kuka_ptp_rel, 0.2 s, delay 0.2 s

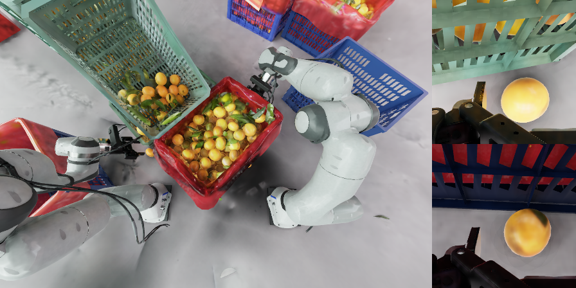R joints 6 43 1 -83 30 95 39, 574 -180 109, -49 44 -75, 67 74 0, 87. L joints 9 -14 35 -166 -38 129 -52, 273 469 110, 20 -61 -76, -84 -51 19, 87. Camera 67 -2 915, 29 3 -96, 3 -100 -2

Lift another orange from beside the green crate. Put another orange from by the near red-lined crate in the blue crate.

R: PTP_REL {A1 0.06, A2 0.20, A3 0.09, A4 -0.09, A5 0.14, A6 0.36, A7 -0.03}
R: GRIP(87.6)
L: GRIP(87.6)
